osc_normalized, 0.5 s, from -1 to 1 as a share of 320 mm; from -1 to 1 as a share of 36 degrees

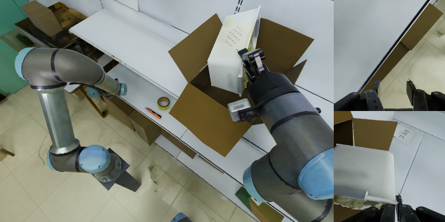R 430 -7 874, 70 69 -15, -22 42 88, 5. L 385 717 123, 12 5 -99, -78 -62 -13, 47. Camera 51 -58 1172, 39 30 -87, 61 -79 0

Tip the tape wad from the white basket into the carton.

[0.019, -0.001, 0.030, 0.394, 0.012, -0.296, 1.00, 0.000, 0.000, 0.000, 0.000, 0.000, 0.000, -0.05]
